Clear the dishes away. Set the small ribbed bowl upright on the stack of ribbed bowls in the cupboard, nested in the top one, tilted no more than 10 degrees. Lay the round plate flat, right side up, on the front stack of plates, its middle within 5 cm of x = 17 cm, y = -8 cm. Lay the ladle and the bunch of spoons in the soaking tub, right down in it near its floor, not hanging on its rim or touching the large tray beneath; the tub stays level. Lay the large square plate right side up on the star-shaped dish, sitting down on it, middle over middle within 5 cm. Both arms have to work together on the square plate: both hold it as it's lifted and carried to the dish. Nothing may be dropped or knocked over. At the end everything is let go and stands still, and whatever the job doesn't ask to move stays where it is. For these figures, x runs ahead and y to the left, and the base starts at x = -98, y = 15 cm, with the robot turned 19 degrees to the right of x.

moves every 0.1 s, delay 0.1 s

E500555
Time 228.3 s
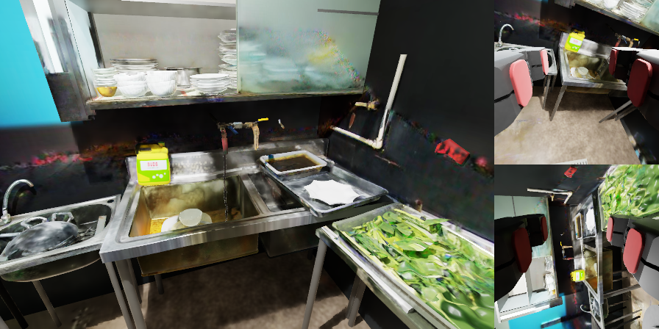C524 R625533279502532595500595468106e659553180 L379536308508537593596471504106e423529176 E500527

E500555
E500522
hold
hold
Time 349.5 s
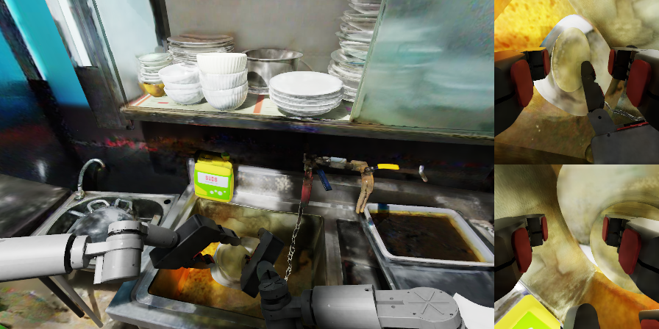C535 R509705393493570571447558438104e577605291 L479690378537581545578447533105e376592299 E500535

L499507500
L501506501
L503505503
L504504503
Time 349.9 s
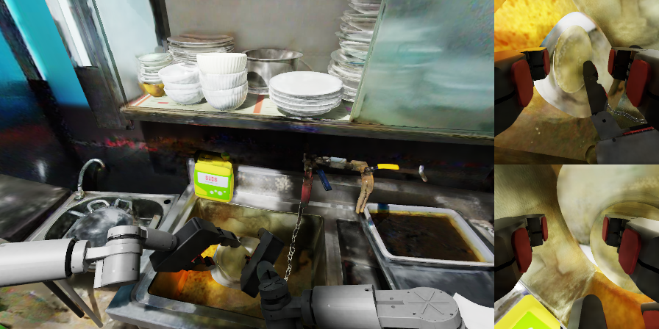C535 R509705393493570571447558438104e577605291 L479693379538581545577445533106e376594299 E500535

L504503503
L503503503
L502503502
L502502502
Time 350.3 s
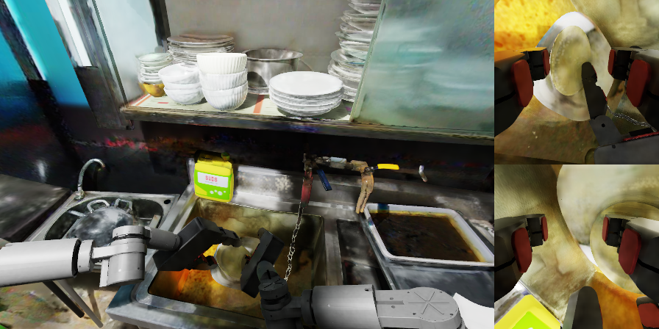C535 R509705393493570571447558438104e577605291 L480694380538581545577445533106e378594299 E500535

L502502502
L502502502
L503502501
L502502501
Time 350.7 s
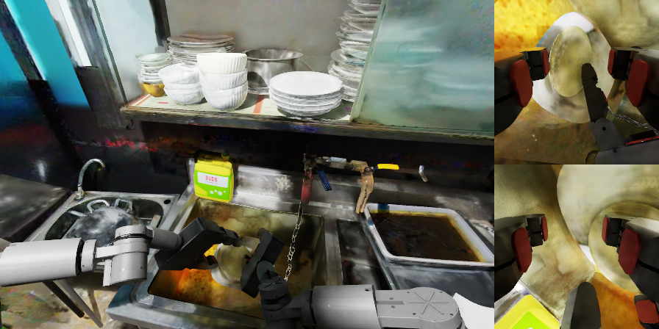C535 R509705393494570571448558438104e577605291 L481695381538581545578446532106e379594299 E500535

L502502501
L502502501
L502502501
L502501501
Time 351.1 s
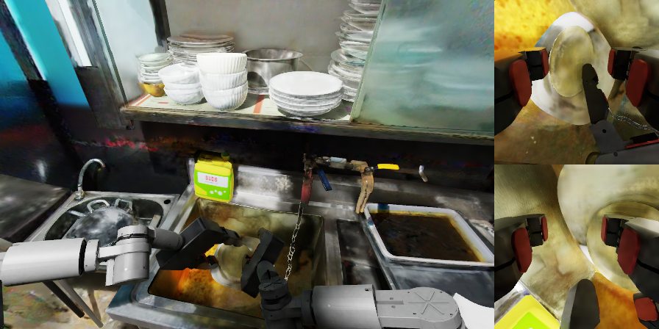C535 R509705393494570571448558438103e577605291 L481695382538581546578446532106e380594299 E500535

L502501500
L502502500
L503502501
L503502501
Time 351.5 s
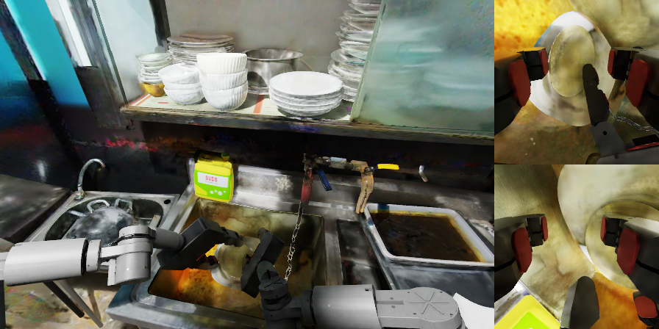C535 R509705393494570571448558438102e577605291 L481696382538581546578446532106e380595300 E500535

L503502501
L502501501
hold
hold
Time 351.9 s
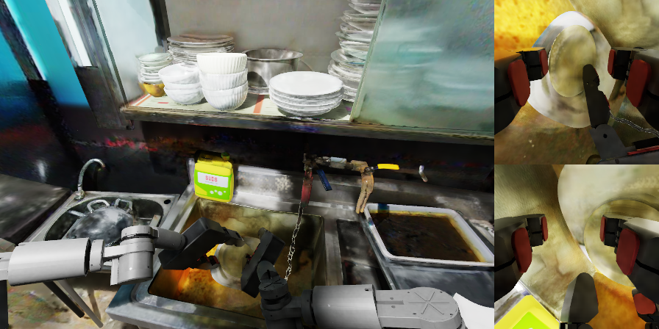C535 R509705393494570571448559438102e577605291 L482697383537581546578446532106e381595300 E500535

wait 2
L499499499
L498500499500500499500
L498500499
L498500499
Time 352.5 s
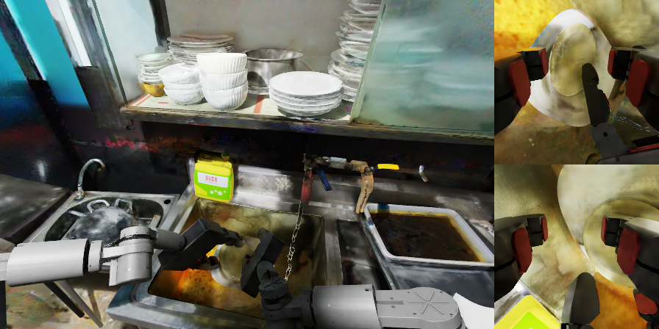C535 R509705393494570571447558438104e577605291 L482697382538581545577445532106e380595299 E500535

L498500499
L497500499500500499500
L497500499
L498501499
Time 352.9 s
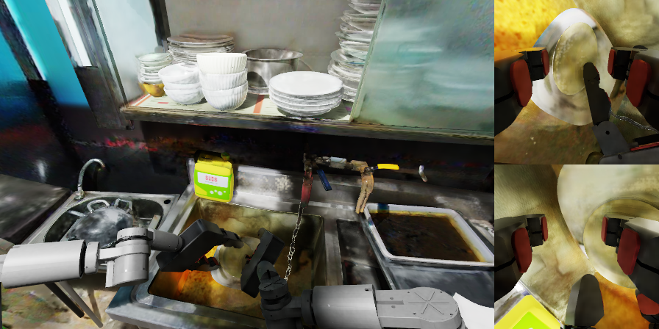C535 R509705393494570571447558438104e577605291 L481697381539580545577444532106e379595299 E500535

L499501499
L498502499
L498502500
L499501500
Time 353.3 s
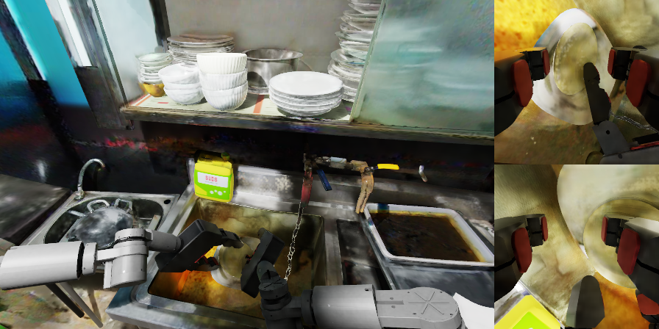C535 R509705393494570571447558438104e577605291 L481697381540580545576444532106e378596298 E500535

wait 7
L502501502
L504501504
L505501505501500501500
L503500503
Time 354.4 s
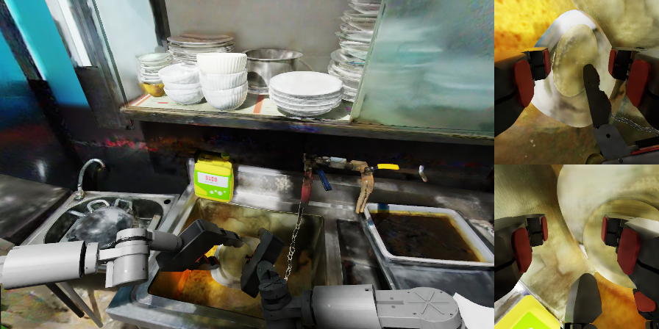C535 R509705393494570571447558438104e577605291 L481698382539580545576444532106e379596299 E500535

L503500502
L503500504
L504499504
L504499504
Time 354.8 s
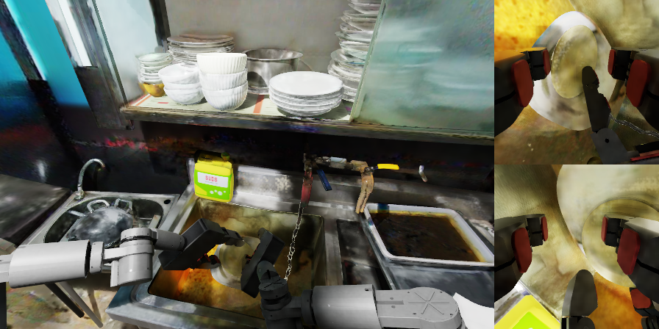C535 R509705393494570571448558438104e577605291 L482698384538580546577445531106e381596299 E500535

L503500502
L503499501
L503498501
L504498501
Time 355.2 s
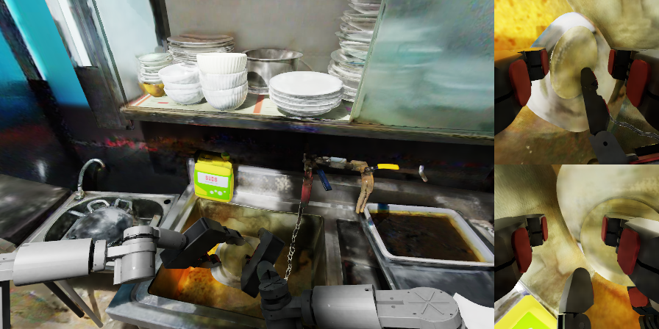C535 R509705393494570571448558438104e577605291 L483698385538580546577445532106e383595300 E500535

L504498501
L504498501
L504498501
L502499500
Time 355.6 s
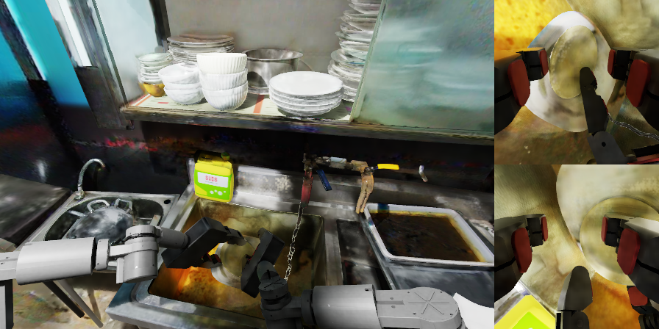C535 R509705393494570571448558438104e577605291 L484698385538580546578445532106e384595300 E500535

L503497501
L506494502
L505496501
L502498500
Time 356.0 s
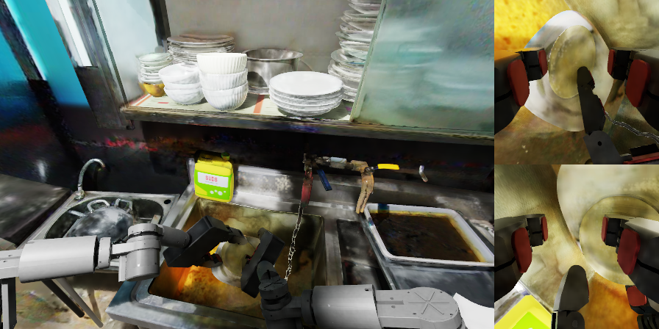C535 R509705393494570571448558438104e577605291 L485697385538580546578446531106e385595301 E500535

hold
hold
L501500501499499499485
R501499500 L501501501499499499485
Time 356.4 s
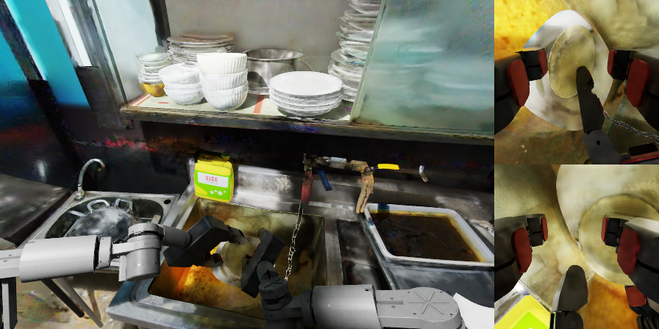C535 R509705393494570571448558438103e577605291 L485697385538581546578446532094e385594301 E500535

R501499500 L503502502500500499492
R502498501 L503504502
R502498501 L502504502500500500494
L503503502499500500489
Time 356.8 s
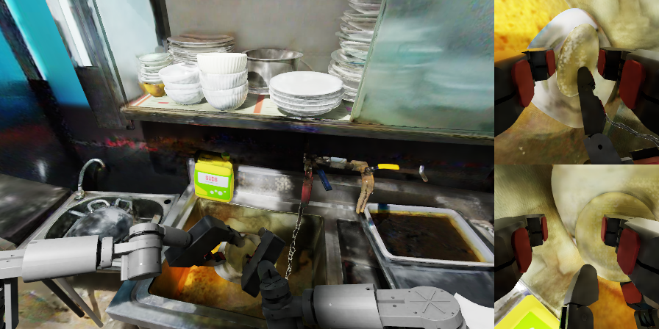C535 R510704393494570571448558438103e578605291 L486699386538580545577445532065e386595301 E500535

R501498500 L502502502
R502498500 L503502502500500500492
R502498499 L504502501
R502497500 L501502501500500500513
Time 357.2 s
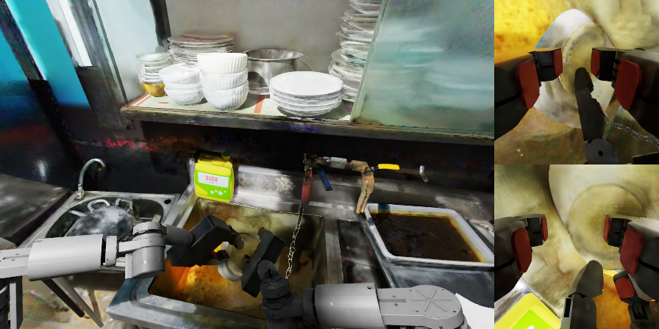C535 R509704392493570571447558438106e578605291 L487699387538581545577445533059e387595301 E500535

R501498501
R502498501 L500501501500500500496
R502498500 L500502501500500500484
R502498500 L501503502
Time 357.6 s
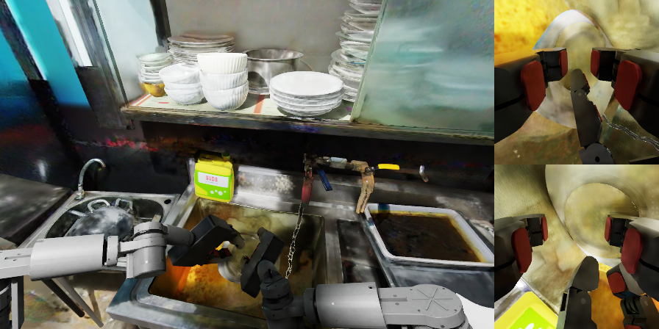C535 R508703392492570571447557437106e579605292 L488699387539580545577445533040e388595302 E500535

R502498501 L501503501500500500514
R501497501 L501502501
R501498500 L500502501
R502498501 L501502501
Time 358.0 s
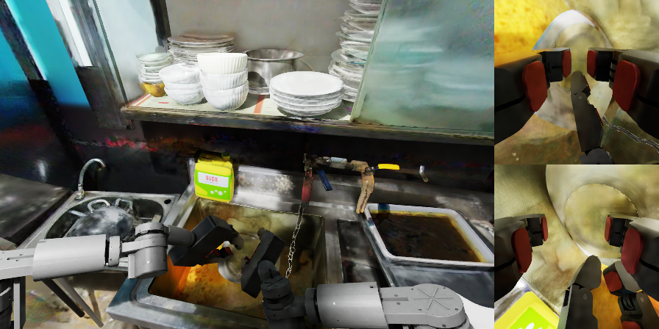C535 R509703391492570571447557437106e579605292 L488700388539580546576444533052e389595302 E500535

R502498501 L501502501500500500485
R502498500 L501502502500500500493
R502498501 L500502502500500500527
R501498501
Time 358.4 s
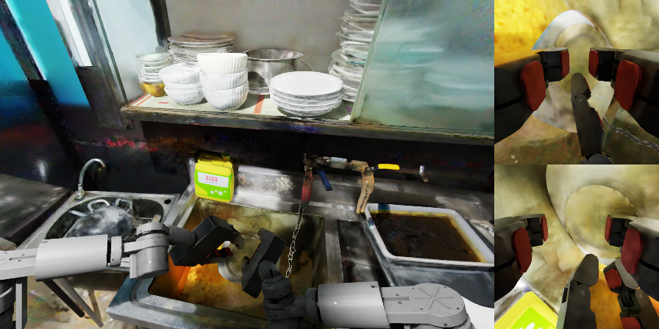C535 R509703391492571570447557437106e580605292 L488701388539580546576444533035e389595302 E500535

L501501500500500500507
hold
hold
L499500500500500500514
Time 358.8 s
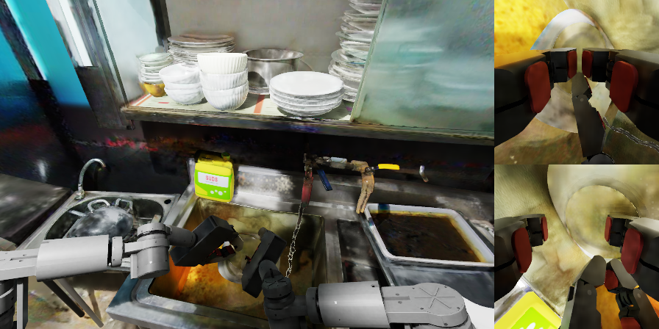C535 R509702391493570571447557437106e580605292 L488701388539580546576444533040e390595302 E500535

hold
hold
L500500500500500500519
hold
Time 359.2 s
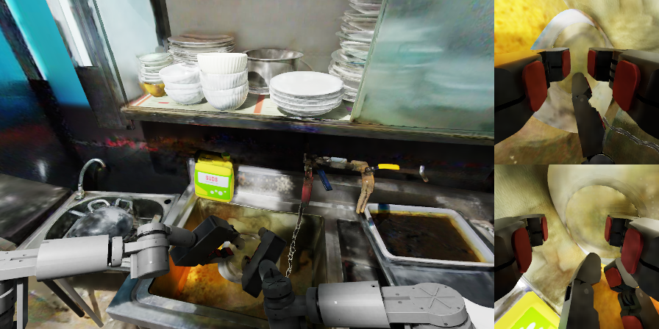C535 R509702391493570571447557437106e580605292 L489701388539580546576444533034e390595302 E500535

L500500500500500500505
L500500500500500500516
hold
L500500500500500500509
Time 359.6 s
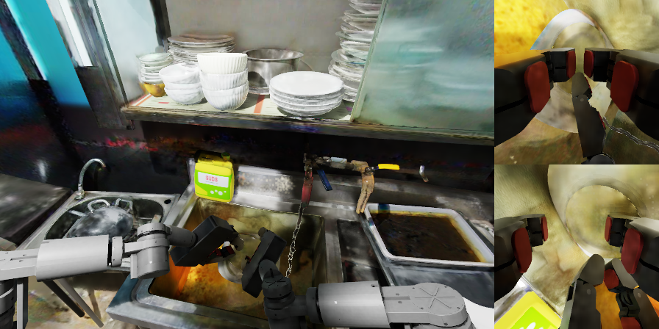C535 R509702391493570571447557437106e580605292 L489701388539580546576444533038e390595302 E500535

hold
hold
L500500500500500500518
hold
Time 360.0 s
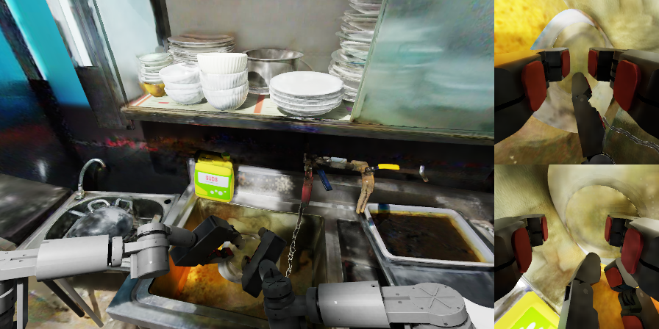C535 R509702391493570571447557437106e580605292 L489701388539580546576444533036e390595302 E500535

hold
L500500500500500500515
hold
L500500500500500500510
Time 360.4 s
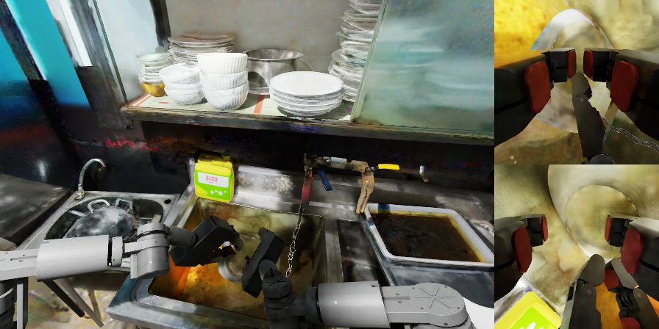C535 R509702391493570571447557437106e580605292 L489701388539580545576444533038e390595302 E500535

hold
hold
L500500500500500500517
hold
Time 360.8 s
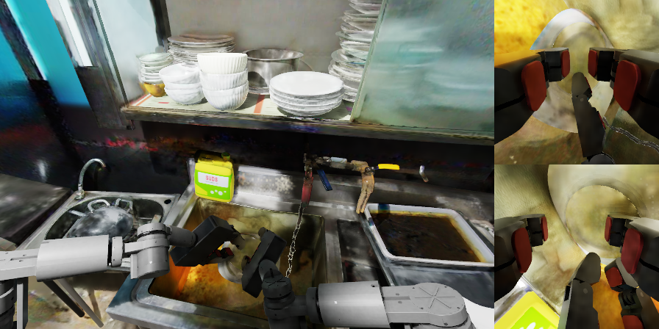C535 R509702391493570571447557437106e580605292 L489701388539580545576444533036e390595302 E500535

hold
L500500500500500500519
hold
L501499500500500500509
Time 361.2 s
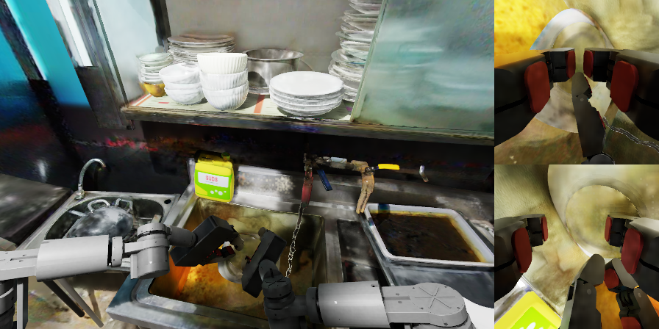C535 R509702391493570571447557437106e580605292 L489701388539580545576444533038e390595302 E500535

hold
hold
L500500500500500500516
hold
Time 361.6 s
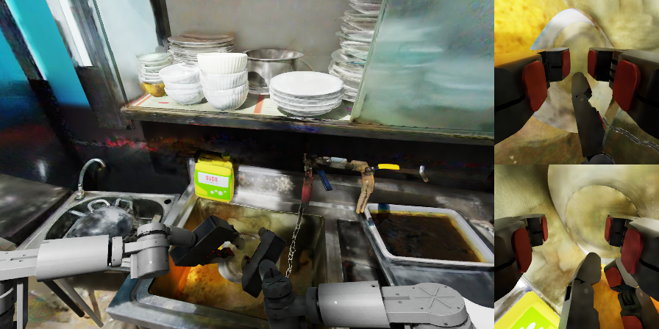C535 R509702391493570571447557437106e580605292 L489701388539580545576444533038e390595302 E500535

hold
L500500500500500500519
hold
L500500500500500500509
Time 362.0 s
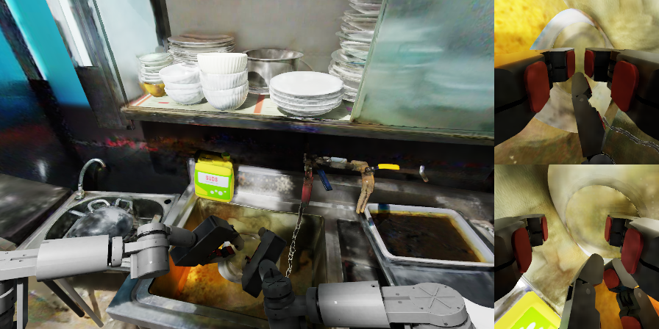C535 R509702391493570571447557437106e580605292 L489701388539580546576444533032e390595302 E500535

hold
hold
L499500500500500500517
hold
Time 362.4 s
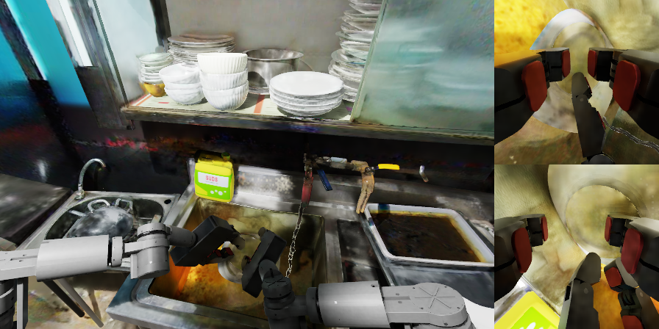C535 R509702391493570571447557437106e580605292 L489701388539580546576444533036e390595302 E500535

hold
L500500500500500500518
hold
L500500500500500500509
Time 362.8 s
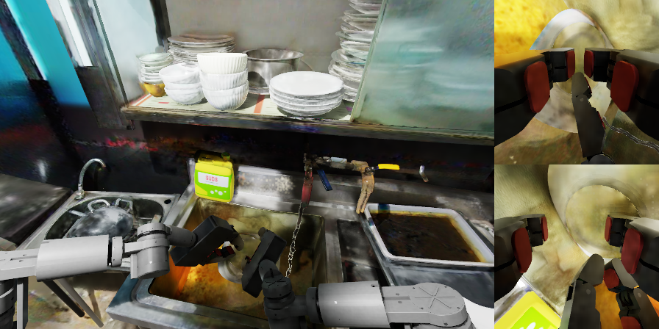C535 R509702391493570571447557437106e580605292 L489701388539580546576444533036e390595302 E500535

hold
hold
L500500500500500500517
hold
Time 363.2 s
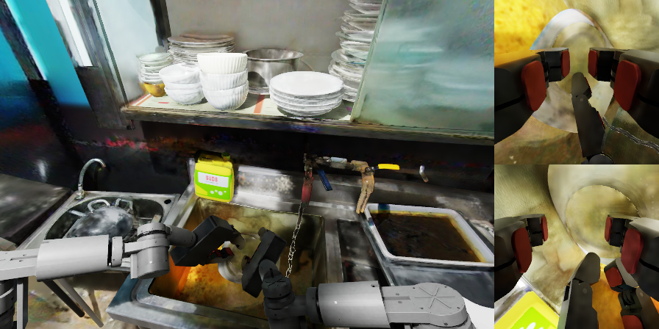C535 R509702391493570571447557437106e580605292 L489701388539580546576444533039e390595302 E500535

hold
L500500500500500500519
hold
L500500499500500500510
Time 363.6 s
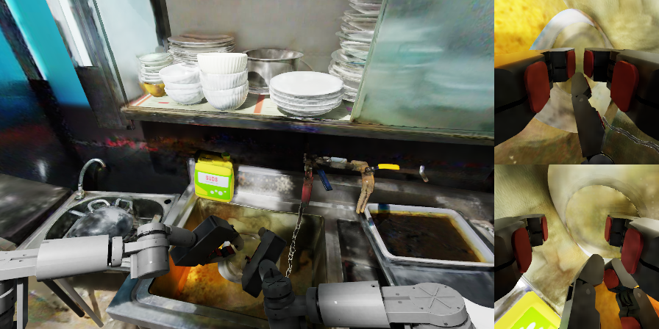C535 R509702391493570571447557437106e580605292 L489701388539580546576444533032e390595302 E500535

hold
hold
L501500500500500500516
hold
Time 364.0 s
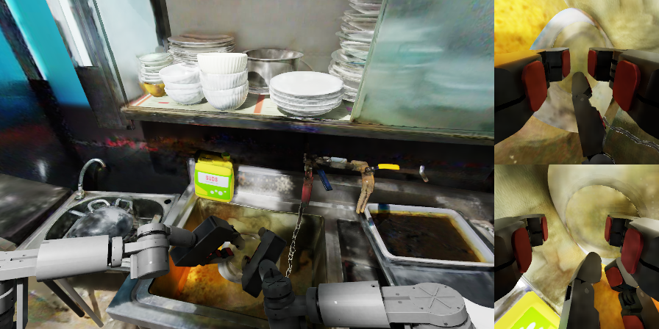C535 R509702391493570571447557437106e580605292 L489701388539580545576444533033e390596301 E500535

L500500500500500500505
L500500500500500500511
hold
L500500500500500500514
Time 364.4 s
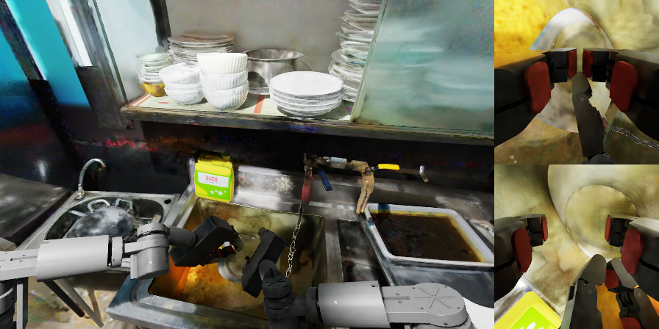C535 R509702391493570571447557437106e580605292 L489701388539580545576444533030e390596301 E500535

hold
hold
L500499500500500500519
hold
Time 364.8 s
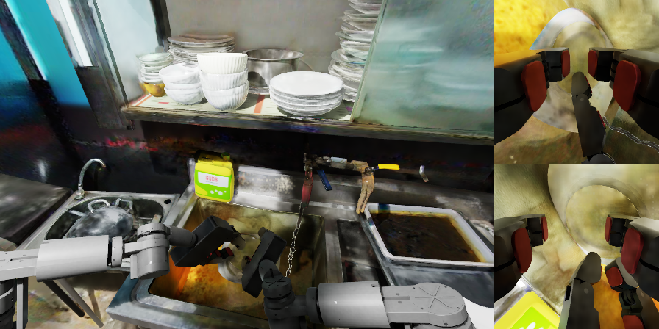C535 R509702391493570571447557437106e580605292 L489701388539580545576444533035e390596301 E500535

L500500500500500500507
L500500500500500500506
hold
L500500500500500500515
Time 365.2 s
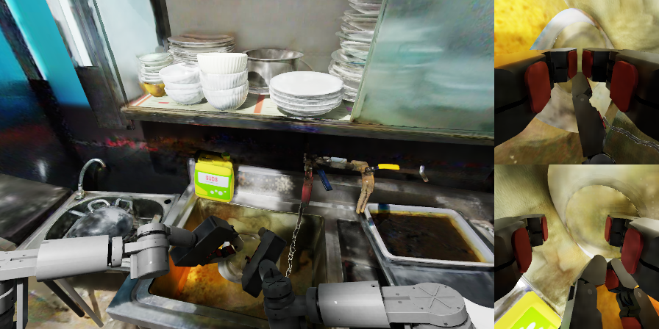C535 R509702391493570571447557437106e580605292 L489701388539580545576444533039e390596301 E500535

hold
hold
L500500500500500500516
hold
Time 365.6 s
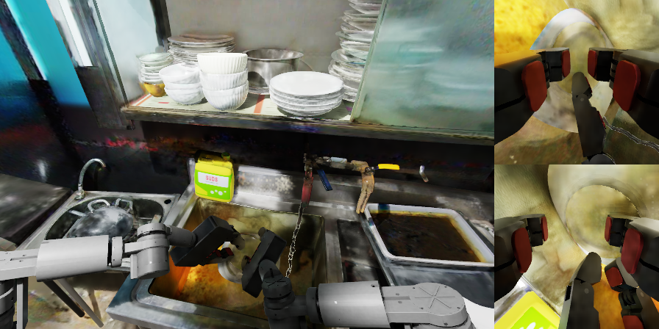C535 R509702391493570571447557437106e580605292 L489701388539580545576444533036e390596301 E500535

L500500500500500500506
L500500500500500500512
hold
L500500500500500500514
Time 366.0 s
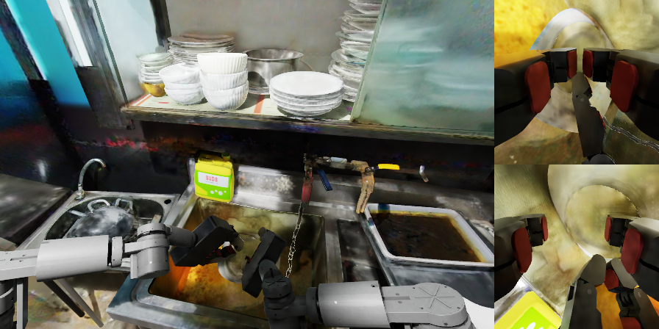C535 R509702391493570571447557437106e580605292 L489701388539580545576444533040e390596301 E500535

hold
hold
L500499500500500500516
hold
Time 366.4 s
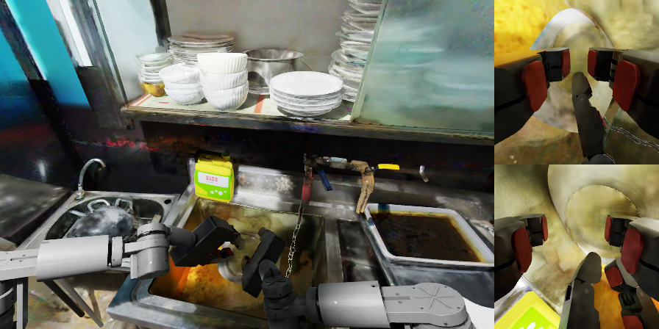C535 R509702391493570571447557437106e580605292 L489701388539580545576444533036e390596301 E500535

L500500500500500500505
L500500500500500500509
hold
L500500500500500500514
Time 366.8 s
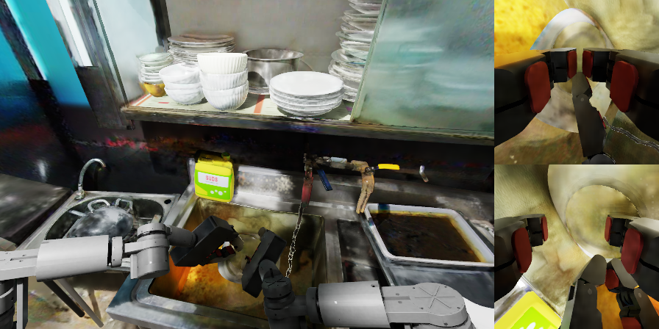C535 R509702391493570571447557437106e580605292 L489701388539580545576444533039e390596301 E500535

hold
hold
L501500500500500500520
hold
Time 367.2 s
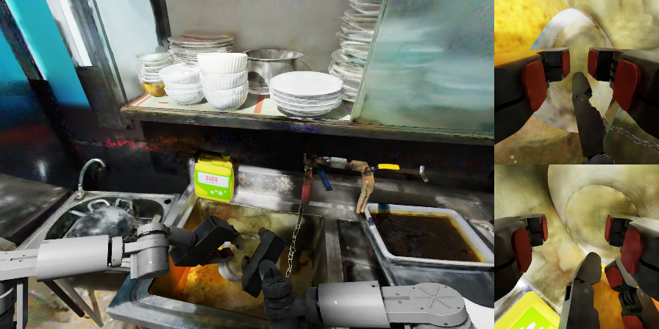C535 R509702391493570571447557437106e580605292 L489701388539580545576444533035e390596301 E500535

L500500500500500500508
L500500500500500500508
hold
L500500500500500500514
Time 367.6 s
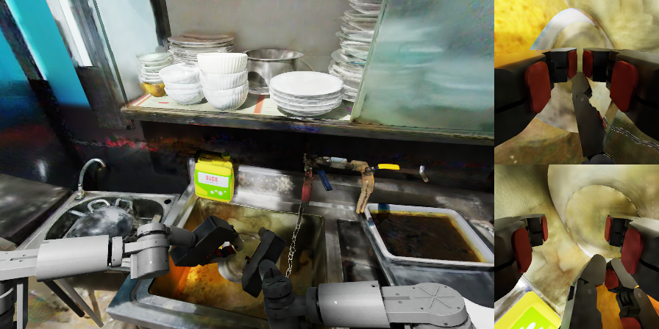C535 R509702391493570571447557437106e580605292 L489701388539580545576444533029e390596302 E500535

hold
hold
L500500500500500500515
hold
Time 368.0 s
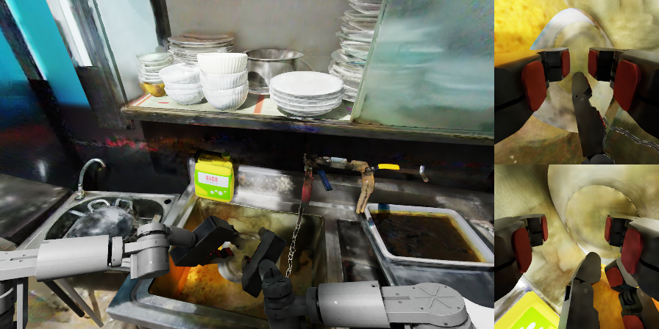C535 R509702391493570571447557437106e580605292 L489701388539580545576444533031e390596302 E500535

L500500500500500500508
L500500500500500500508
hold
L500500500500500500515
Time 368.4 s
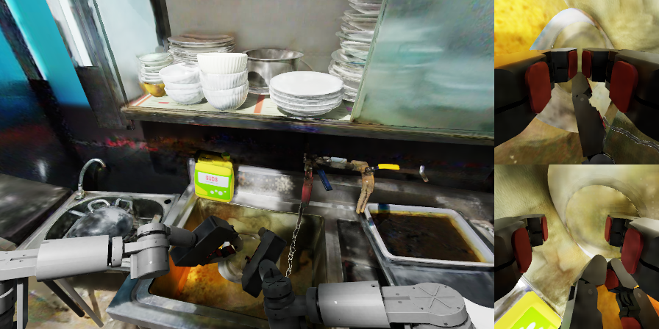C535 R509702391493570571447557437106e580605292 L489701388539580545576444533040e390596301 E500535

hold
hold
L499500500500500500519
hold
